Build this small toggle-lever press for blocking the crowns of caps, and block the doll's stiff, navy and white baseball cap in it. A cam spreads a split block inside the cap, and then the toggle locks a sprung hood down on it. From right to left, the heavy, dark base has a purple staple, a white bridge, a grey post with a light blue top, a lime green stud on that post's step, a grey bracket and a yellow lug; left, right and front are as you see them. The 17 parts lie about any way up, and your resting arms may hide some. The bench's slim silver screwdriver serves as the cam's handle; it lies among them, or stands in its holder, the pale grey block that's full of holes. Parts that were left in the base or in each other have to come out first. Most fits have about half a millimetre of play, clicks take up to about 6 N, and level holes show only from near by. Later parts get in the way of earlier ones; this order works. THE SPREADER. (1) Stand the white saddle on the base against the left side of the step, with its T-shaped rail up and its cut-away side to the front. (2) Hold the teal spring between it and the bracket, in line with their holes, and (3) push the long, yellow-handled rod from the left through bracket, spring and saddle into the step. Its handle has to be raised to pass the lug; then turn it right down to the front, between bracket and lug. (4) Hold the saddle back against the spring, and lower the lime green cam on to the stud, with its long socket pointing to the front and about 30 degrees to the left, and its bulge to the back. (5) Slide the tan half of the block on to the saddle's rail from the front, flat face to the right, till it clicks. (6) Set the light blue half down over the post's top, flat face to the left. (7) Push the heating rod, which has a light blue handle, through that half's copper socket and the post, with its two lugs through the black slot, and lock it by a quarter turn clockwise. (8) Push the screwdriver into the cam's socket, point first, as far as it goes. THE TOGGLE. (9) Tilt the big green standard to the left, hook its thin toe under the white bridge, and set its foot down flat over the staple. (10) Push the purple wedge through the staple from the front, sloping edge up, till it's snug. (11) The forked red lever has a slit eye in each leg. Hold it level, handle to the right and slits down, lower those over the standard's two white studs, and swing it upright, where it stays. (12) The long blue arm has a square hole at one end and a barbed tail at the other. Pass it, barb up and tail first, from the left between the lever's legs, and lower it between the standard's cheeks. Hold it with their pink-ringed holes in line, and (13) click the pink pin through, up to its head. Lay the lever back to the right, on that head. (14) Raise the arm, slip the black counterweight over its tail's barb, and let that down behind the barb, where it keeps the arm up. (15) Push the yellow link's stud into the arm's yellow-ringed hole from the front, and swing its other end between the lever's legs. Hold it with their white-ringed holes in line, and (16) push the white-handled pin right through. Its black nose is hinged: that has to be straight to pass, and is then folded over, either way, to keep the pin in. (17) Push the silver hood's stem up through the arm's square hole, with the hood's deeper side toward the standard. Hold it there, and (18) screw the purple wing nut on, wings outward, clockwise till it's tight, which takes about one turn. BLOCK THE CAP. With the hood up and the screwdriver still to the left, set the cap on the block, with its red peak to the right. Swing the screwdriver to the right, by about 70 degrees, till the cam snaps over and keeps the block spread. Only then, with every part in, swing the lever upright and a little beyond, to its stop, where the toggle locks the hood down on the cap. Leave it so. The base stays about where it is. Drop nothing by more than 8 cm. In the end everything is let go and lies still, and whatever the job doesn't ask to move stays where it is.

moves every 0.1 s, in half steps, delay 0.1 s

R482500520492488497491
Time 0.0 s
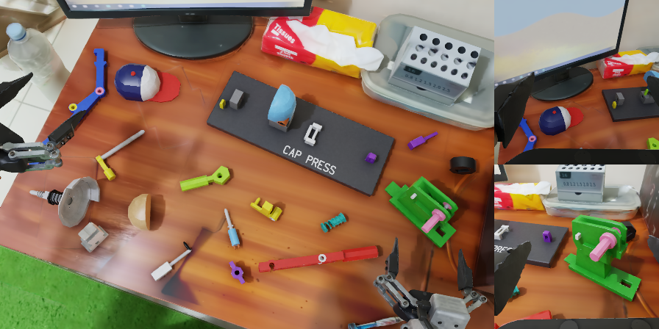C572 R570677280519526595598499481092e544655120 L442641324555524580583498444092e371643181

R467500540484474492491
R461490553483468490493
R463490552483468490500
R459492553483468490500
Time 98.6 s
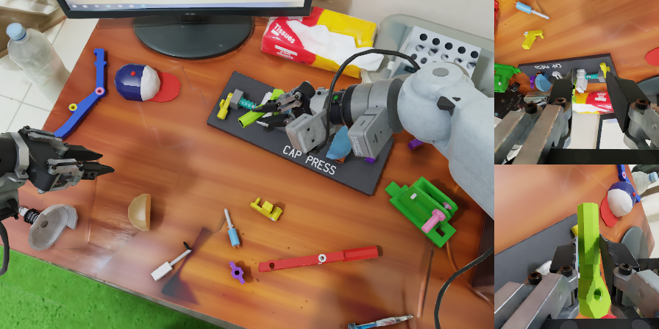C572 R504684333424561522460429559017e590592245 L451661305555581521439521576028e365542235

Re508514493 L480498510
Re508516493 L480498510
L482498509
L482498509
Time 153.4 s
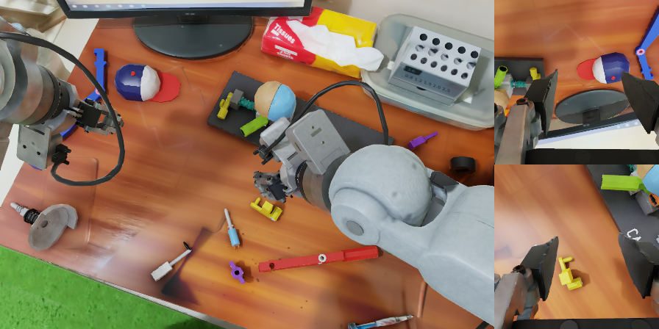C572 R508681306469587538579502561050e603585231 L449662323513595527410501543055e371550258

R469530429500520500500e490496513
R468532427500520500500e483492522
R471536430499518498500
R473542433497520499500
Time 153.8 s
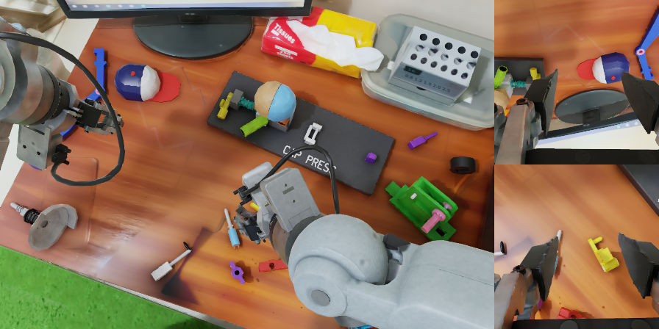C572 R503686295476586544588501547050e601588233 L449662323513595527410501543055e371550258

R473544435497518499500
R481530454497510499500
R486530467498508501500
R491530478500508500500
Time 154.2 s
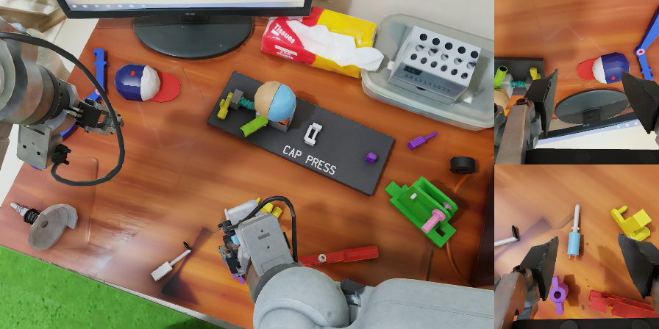C572 R500692286481587546593501538050e598595237 L449662323513595527410501543055e371550258

R489532472497506499500
R492524480500506500500e492536506
R493520483e494534500
R494518485498504501500
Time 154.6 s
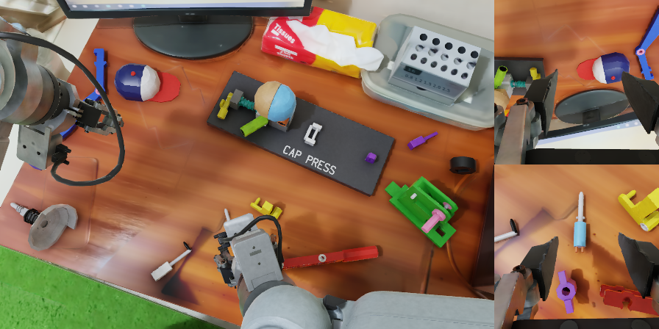C572 R498698282483587546594501534050e596600239 L449662323513595527410501543055e371550258

R495514489
R494514490500504500500
R496514491
R495514489500504500500
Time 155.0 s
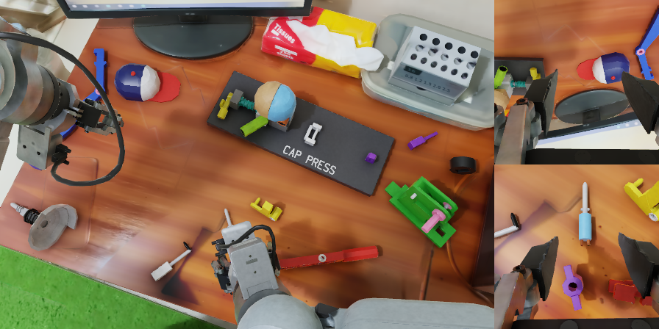C572 R498699281484587546595501532050e595603239 L449662323513595527410501543055e371550258

R500510494
R498506494
hold
hold
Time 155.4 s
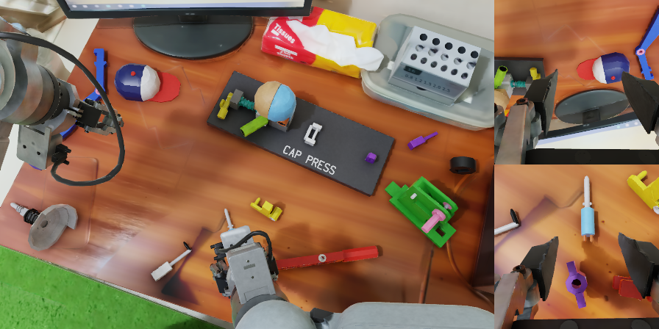C572 R497701280484587547595501530050e594605240 L449662323513595527410501543055e371550258

R497516508495500498494
R495526515490502496494
R495524519490502497495
R496518517
R498518512
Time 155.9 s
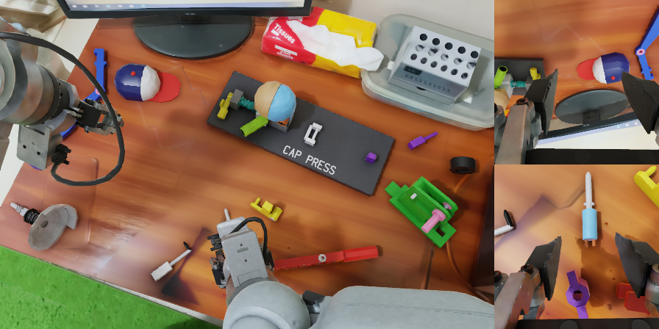C572 R496705282486590542595501530045e591605242 L449662323513595527410501543055e371550258

R499518507
R498516505
R498514505
R498514505
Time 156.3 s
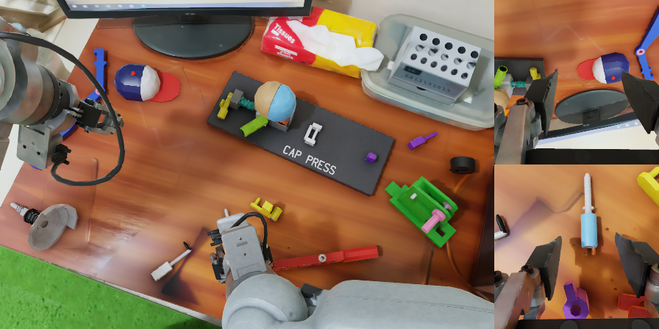C572 R496708284486590542595501530045e591607242 L449662323513595527410501543055e371550258

R500516504
R499510503
R500504500
R500502500
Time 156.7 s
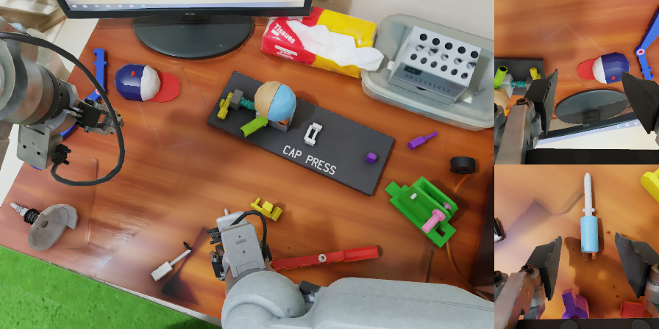C572 R496709284486590542595501530045e590608243 L449662323513595527410501543055e371550258

hold
R500502500500500500460
R500502500500500500460
R499502498500500500465
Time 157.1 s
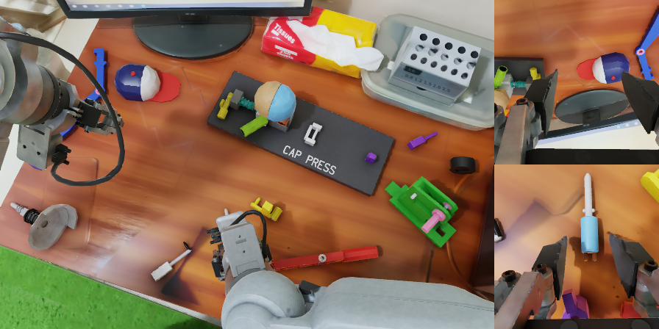C572 R496709285486590542595501530025e590608243 L449662323513595527410501543055e371550258

R500502500500500500484
R500500500500500500487
R500500500499500498487
R500500500499500498487
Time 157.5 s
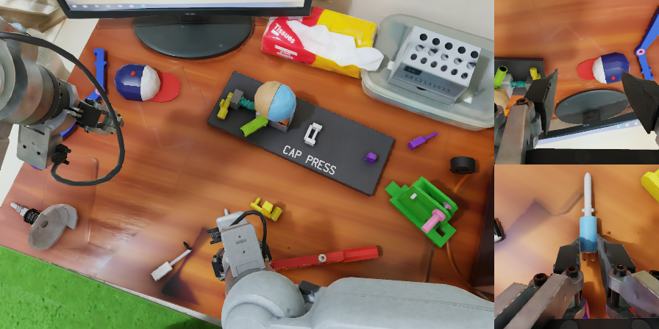C572 R496710285486590542595501530013e590608243 L449662323513595527410501543055e371550258

hold
hold
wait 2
R500474500
R500446500
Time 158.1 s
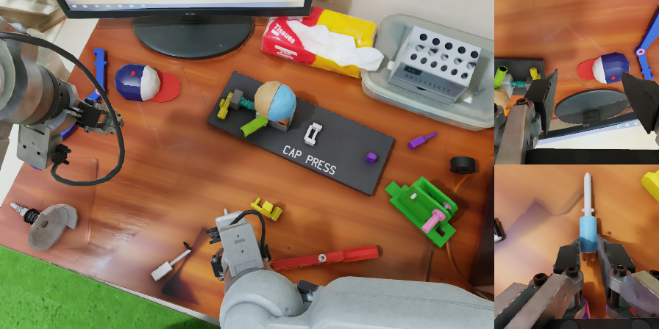C572 R496709284487590541596500530013e589607243 L449662323513595527410501543055e371550258

R504442524504512500490
R510456541507522501490
R515474552505530502490e491514504
R520480559504534500490e486518508
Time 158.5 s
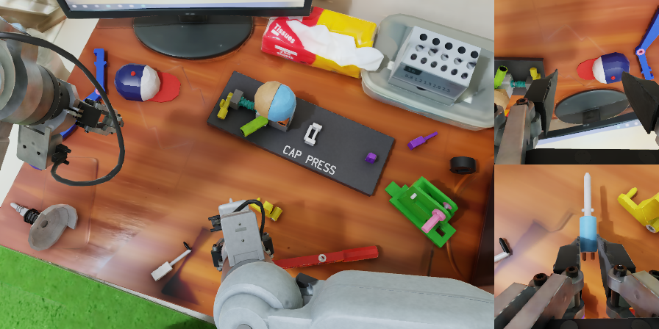C572 R499700290493590544599500516013e589605244 L449662323513595527410501543055e371550258

R521484563506534500490
R521484567506534500490
R524484568504536500490
R524484568504534500490
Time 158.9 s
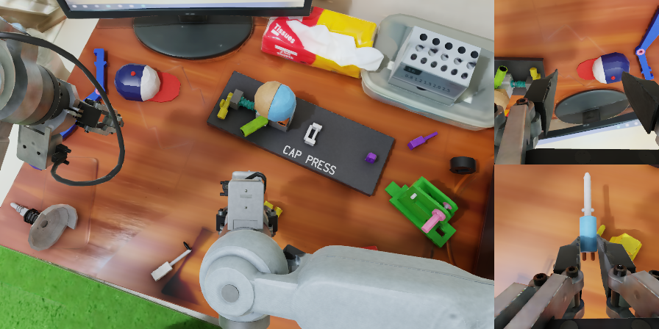C572 R503698300503588547600499495013e586607246 L449662323513595527410501543055e371550258

R516490543504520500490
R513492536504518500490e481484517
R513492536504520498490e476478521
R515486541504520498490
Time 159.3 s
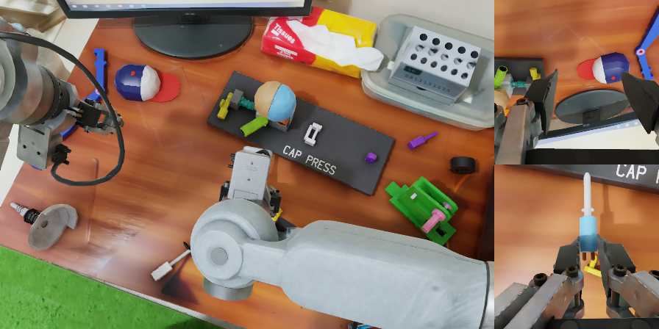C572 R506696309511588547598500478013e582607249 L449662323513595527410501543055e371550258

R511492528502514499490
R507492523504512500490
R506494519504512500490e485476515
R505494517502510499490e483470516
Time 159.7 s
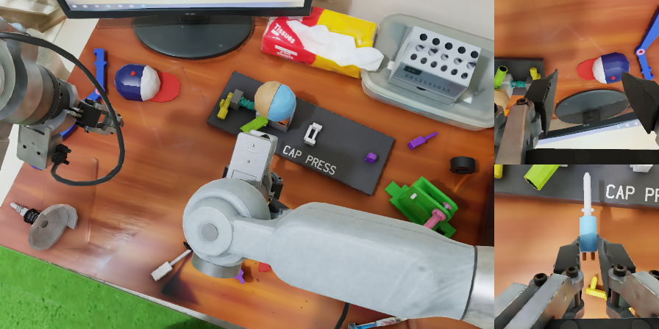C572 R508695314516587547595500468013e579605251 L449662323513595527410501543055e371550258

R508490520504508498490
R508492520502510499490
R507496517502510499490
R503494518503510501490e483478511
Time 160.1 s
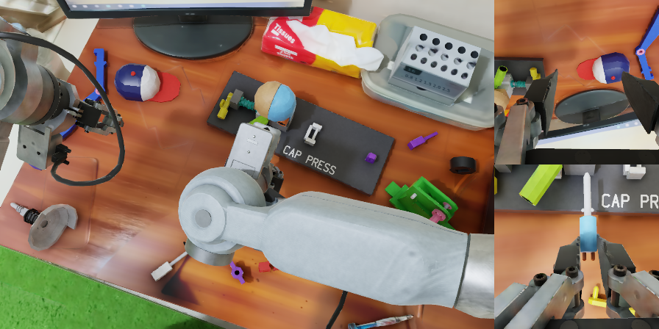C572 R510695317520587546593499462013e576602253 L449662323513595527410501543055e371550258

R502496510e489478509
R502492510
R500496504
R499498503
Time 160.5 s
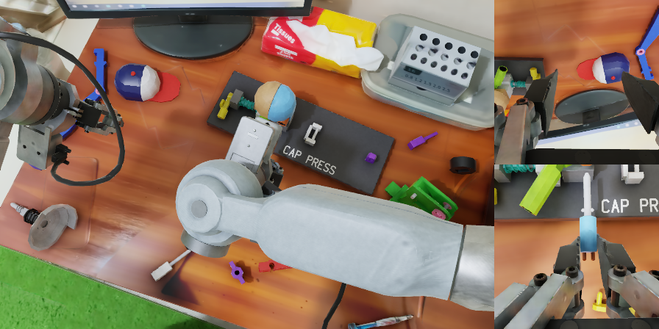C572 R510694318521586546591500459013e575599255 L449662323513595527410501543055e371550258

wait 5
R501500502
R502502504501500497490
R505502507503500497490
R506502508502500495490e488482507
R508502510e490478506
R506500510
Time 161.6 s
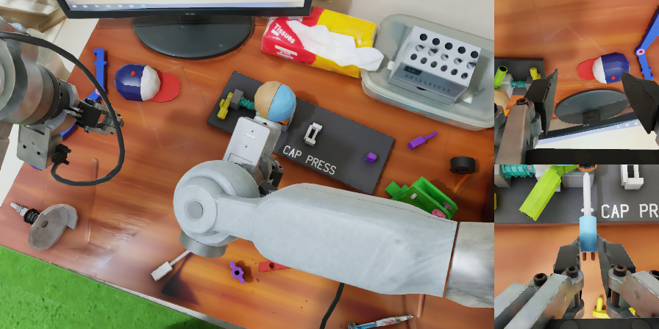C572 R511694320523585548591498459013e573598256 L449662323513595527410501543055e371550258

R508500510
R506502510
R507502512
R506502510
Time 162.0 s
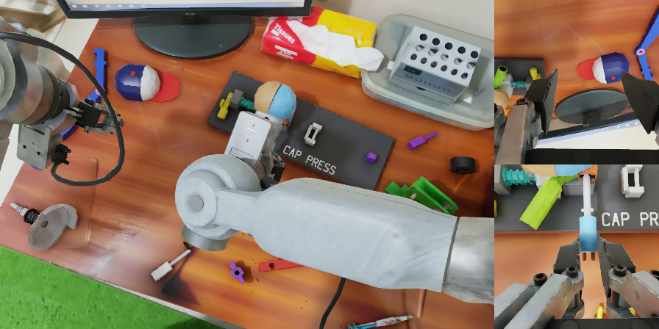C572 R512694322523585548591498459013e573597256 L449662323513595527410501543055e371550258

R505500507
hold
hold
hold
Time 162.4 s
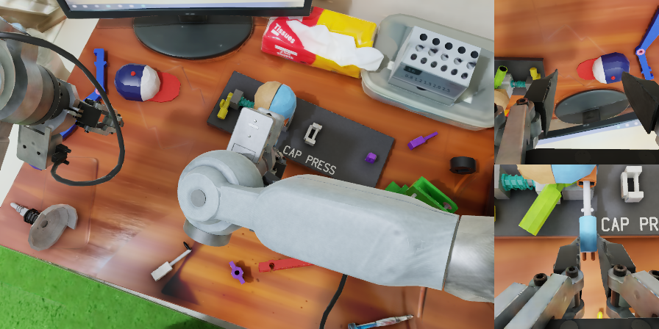C572 R513694323523585548591498459013e573597256 L449662323513595527410501543055e371550258

R503500507498500501490
R506500515494500502490
R509500522495502504490
R510500524495502504490
R505500513
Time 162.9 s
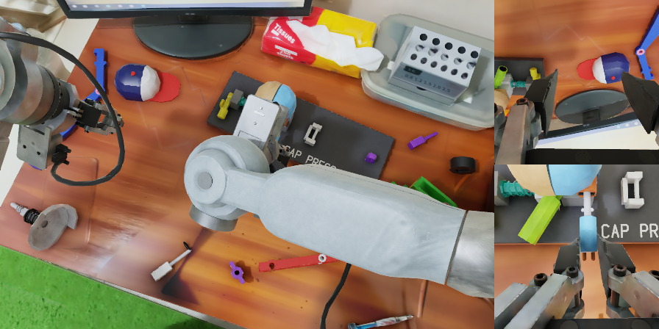C572 R514694326522587544591498459013e573596256 L449662323513595527410501543055e371550258

R505500511
R505500513496502502490
R506500515
R506500515497502503490e505516496
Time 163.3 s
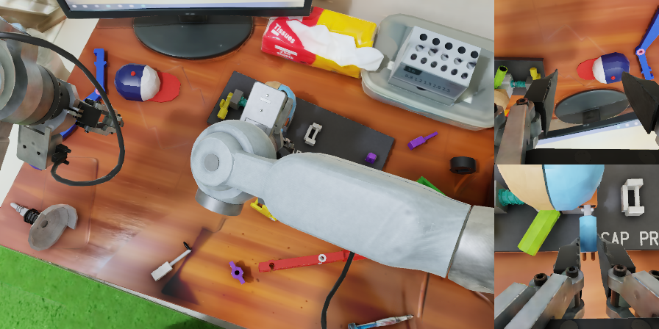C572 R515694328522588543591498458013e573597256 L449662323513595527410501543055e371550258

R505500511e507518495
R506500515497502503490
R504500509
R503500507
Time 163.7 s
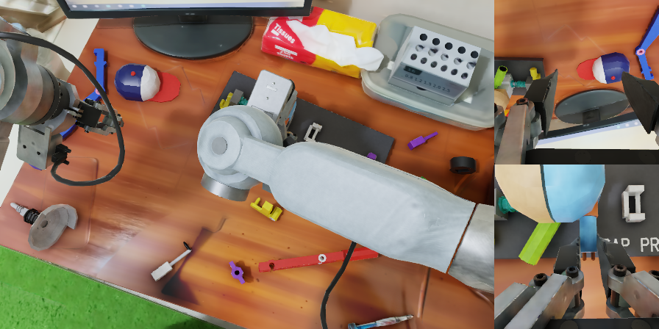C572 R516694330520589540591498458013e574599255 L449662323513595527410501543055e371550258

R503500507
R503500507
R503500507
R503500507
R503500507
R503500507
R503500507
R503500507
R503500507
R503500507
R503500507
R503500507
R502500504507500512490
R499500503512500525490
R498500501516500533490
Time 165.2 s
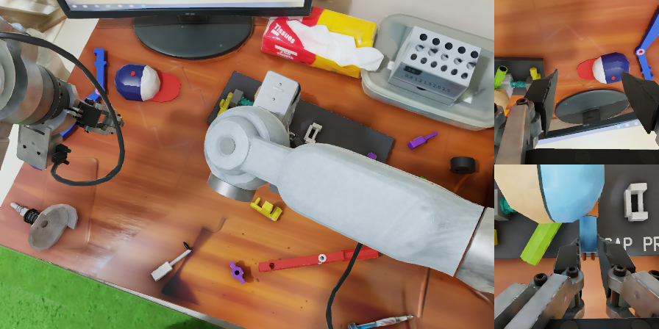C572 R516694330513589543590508458013e579600251 L449662323513595527410501543055e371550258

R498500501516500533490e572540443
R498500501516500533490e566544439
R498500501516500533490
R499498503516500533490
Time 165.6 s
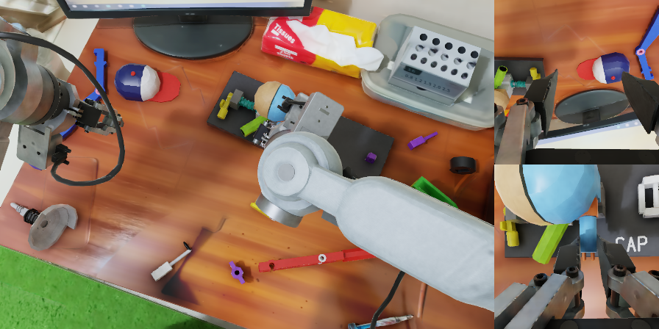C572 R516694330495586551587529460013e591606242 L449662323513595527410501543055e371550258

R501498502516500533490
R501498502516502533490
R501500502516502533490e537544433
R501500502517502532490e531546433
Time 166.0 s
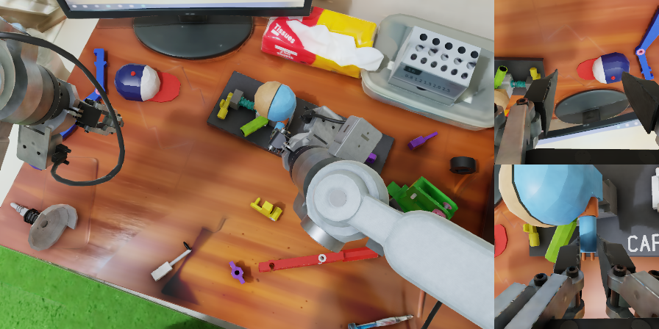C572 R515694330474575561576555465013e601613228 L449662323513595527410501543055e371550258

R501500502516502533490
R501498502516500533490
R501498502516500533490
R503500501509502518490
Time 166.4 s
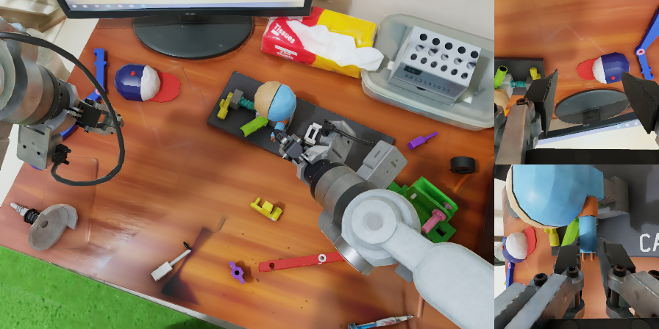C572 R515694330458559569560575472013e606619218 L449662323513595527410501543055e371550258

R503500501502502506490
hold
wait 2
R501500502500500500520
R500500500500500500520
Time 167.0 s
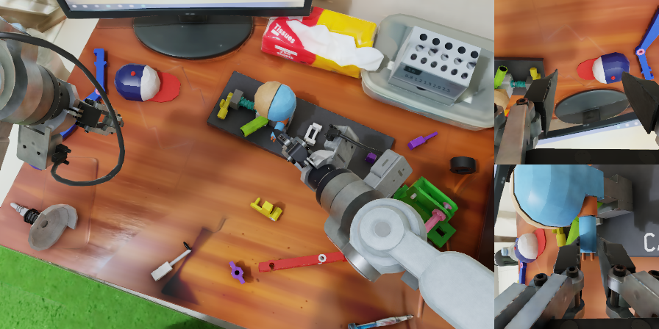C572 R515694330457557570558577473014e607621215 L449662323513595527410501543055e371550258

R500500500500500500518
R499502498500500500507
R504494490
R509488479
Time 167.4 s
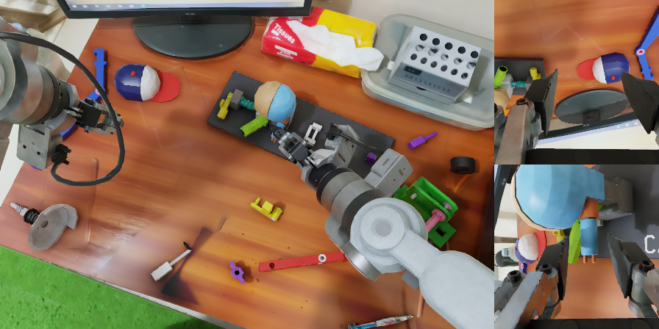C572 R516694330457557570558577473032e608620214 L449662323513595527410501543055e371550258

R519470466
R526452457
R515464472
R500484489
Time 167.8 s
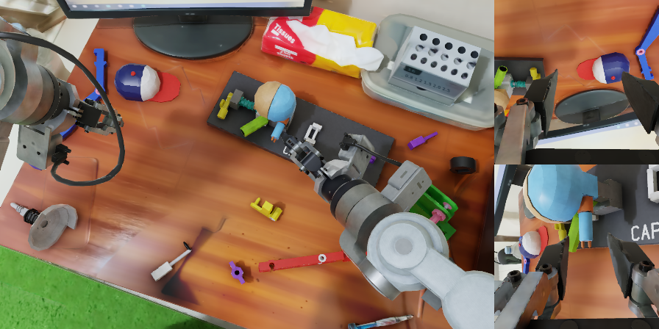C572 R520687324458557570558577472032e611617209 L449662323513595527410501543055e371550258

R494498496
hold
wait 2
R496500500501506487500
R494502500503512475500
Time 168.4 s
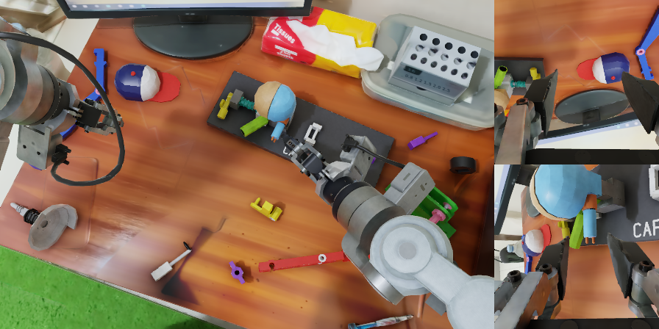C572 R521688324462559571560574471032e611617210 L449662323513595527410501543055e371550258

R475498497506512472500
R476500495506512472500
R474500494504512472500
R477500496503514471500
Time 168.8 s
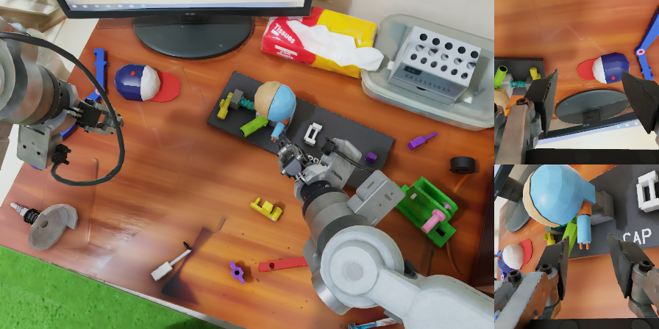C572 R519688323480562576570563467032e606618218 L449662323513595527410501543055e371550258

R478500498505514470500e447520567
R478500498505512470500e441528561
R483518507502506484500
R489526520
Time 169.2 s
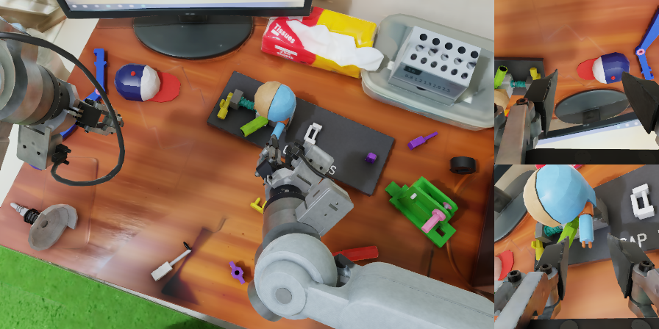C572 R516688324500562579578549462032e597621230 L449662323513595527410501543055e371550258

R506528521
R503522518e491534489
R500518515e490538487
R501516513
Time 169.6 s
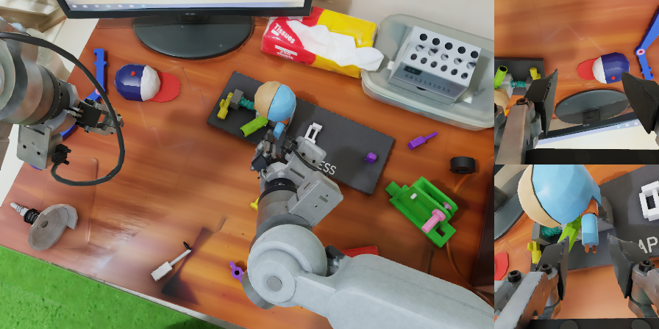C572 R515692328501562579579548462032e594625231 L449662323513595527410501543055e371550258

R501510513
R499508513
R498510512
R498510512e493522492
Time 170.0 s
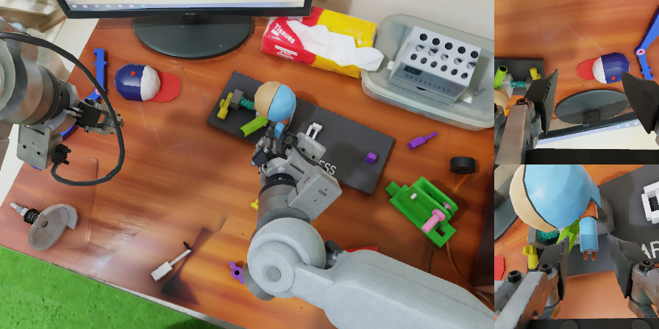C572 R516694330501561579579548461032e593628230 L449662323513595527410501543055e371550258

R500508506e494520492
R501506502
hold
hold
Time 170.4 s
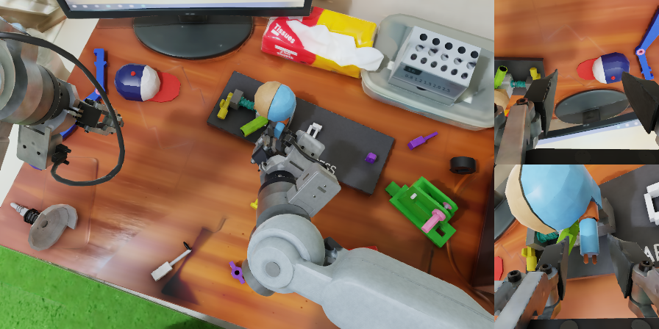C572 R516695331501562579579548461032e592630230 L449662323513595527410501543055e371550258

hold
R498500501500500500468
R498500501500500500468
R500500500500500500477
R500500500500500500486
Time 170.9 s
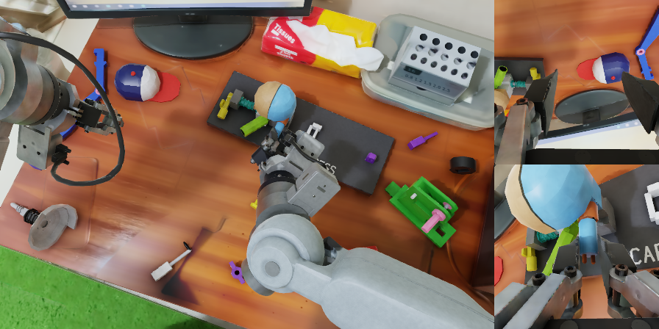C572 R515695331501562579579548461014e593630229 L449662323513595527410501543055e371550258

R500500500500500500486
R500500500500500500486
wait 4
R501500502505498513490
R503500503511496526490
R503500501515496531490
R503498501516500533490
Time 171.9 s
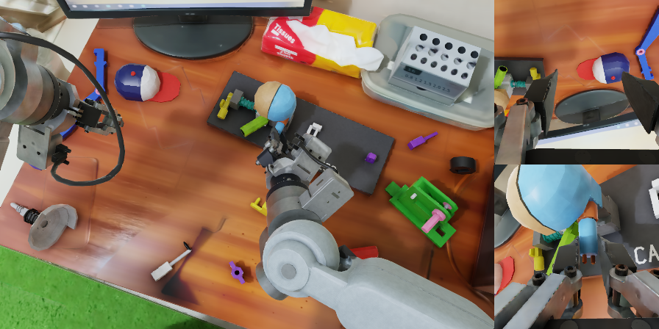C572 R515695331491556582572561467014e596633222 L449662323513595527410501543055e371550258

R501498502516502533490e512548428
R503498501516502533490e505550427
R503498501516500534490
R503500501514500533490
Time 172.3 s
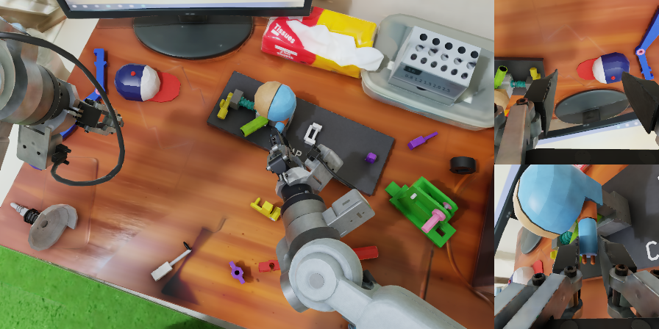C572 R515695331480544587557578473014e598640210 L449662323513595527410501543055e371550258

R503500503516502533490
R503498503516502533490e486540450
R503500501516500533490e480542452
R503500503516500533490
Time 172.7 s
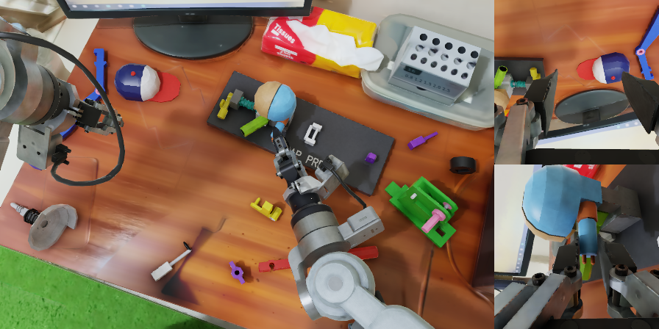C572 R515694331470526592534593484014e596648199 L449662323513595527410501543055e371550258

R503500503514502533490
R503500503514502533490
R502500504508502519490
R502502504
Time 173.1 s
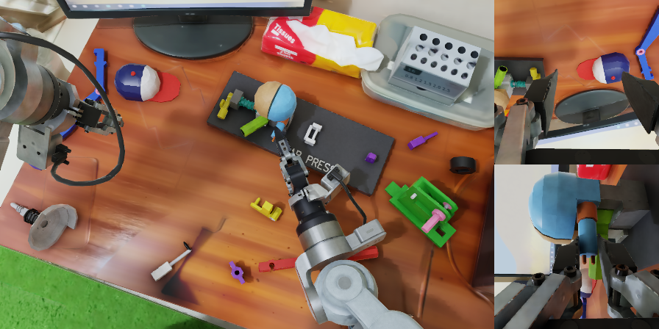C572 R515694331467512594515599493014e593653194 L449662323513595527410501543055e371550258

hold
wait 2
R501500502500500500520
R500500500500500500520
R500500500500500500518
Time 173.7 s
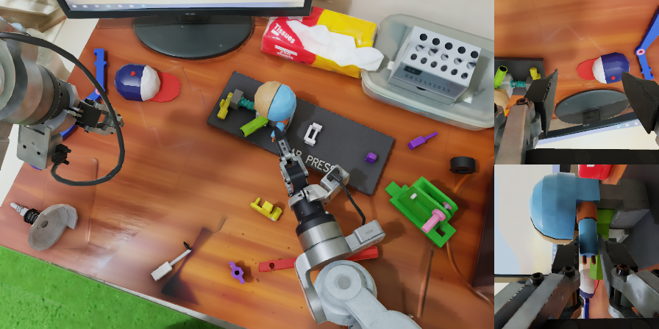C572 R515694331467512594515599493021e592654194 L449662323513595527410501543055e371550258

R500500500500500500507
R505494485
R510490472
R515472453
